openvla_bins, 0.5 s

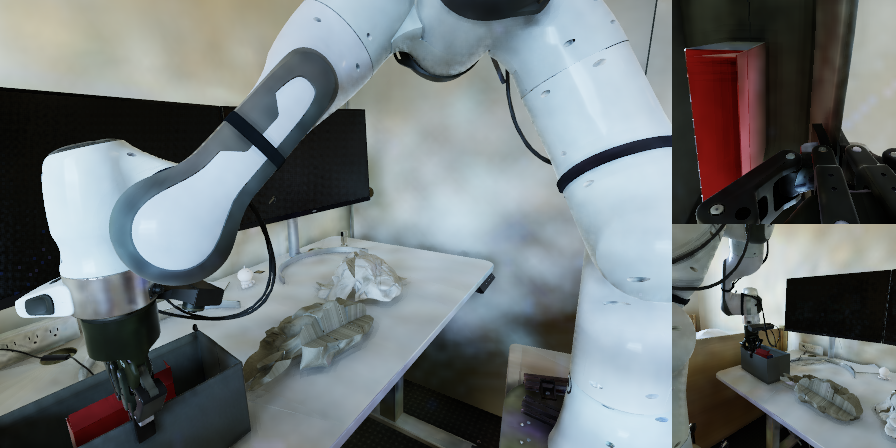R -242 253 453, 4 97 24, 75 13 -64, 7. Camera 458, -4 -97 -24

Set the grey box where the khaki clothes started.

128 128 128 128 128 129 114
